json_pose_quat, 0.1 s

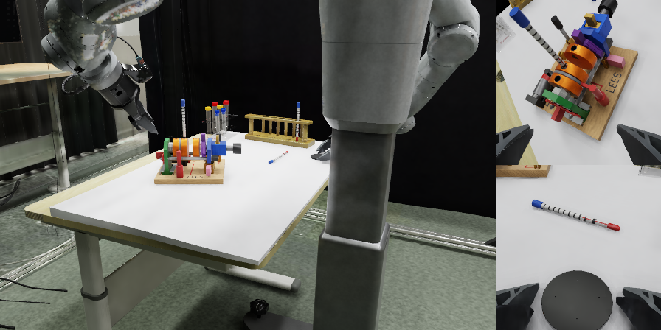R 178 -453 6, 80 35 -49, 40 -92 0, 65. L 479 -26 167, -7 -67 -73, -76 51 -40, 65. Camera -139 736 389, 41 -85 -32, -90 -43 0
{"right": {"position": [0.178, -0.453, 0.006], "rotation": [0.102, -0.846, -0.175, -0.493], "gripper": 0.065}, "left": {"position": [0.479, -0.026, 0.167], "rotation": [0.182, 0.379, -0.851, 0.315], "gripper": 0.065}}

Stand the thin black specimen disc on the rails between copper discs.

{"right": {"gripper": 0.059}, "left": {"gripper": 0.066}}
